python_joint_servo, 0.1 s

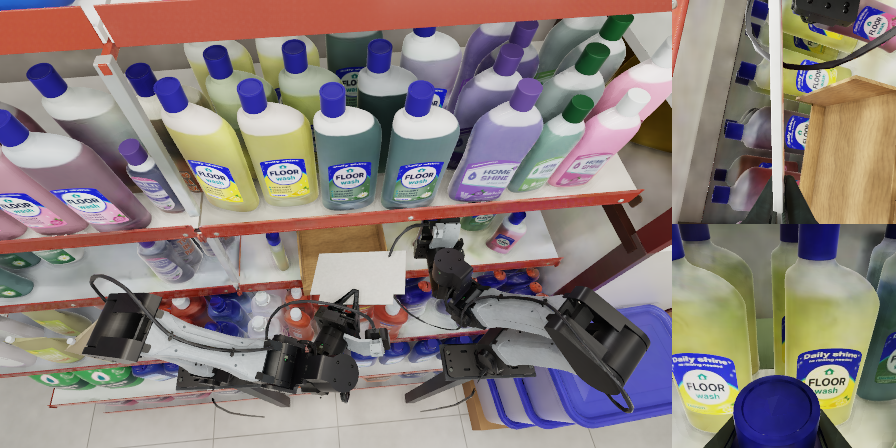R joints 42 70 11 49 43 5, 300 -196 155, 99 -3 -13, -3 -100 2, 30. L joints -102 71 36 5 -72 42, 100 5 215, 87 -46 -16, -28 -21 -93, 3. Camera -136 41 959, 48 -1 -88, -3 -100 -1
right.servo_j([0.729, 1.222, 0.185, 0.864, 0.754, 0.093])
right.gripper.move(0.030)
left.servo_j([-1.775, 1.248, 0.626, 0.089, -1.248, 0.736])
left.gripper.move(0.003)

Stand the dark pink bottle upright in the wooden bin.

right.servo_j([0.745, 1.166, 0.193, 0.794, 0.768, 0.108])
right.gripper.move(0.000)
left.servo_j([-1.774, 1.100, 0.623, 0.161, -1.213, 0.711])
left.gripper.move(0.000)
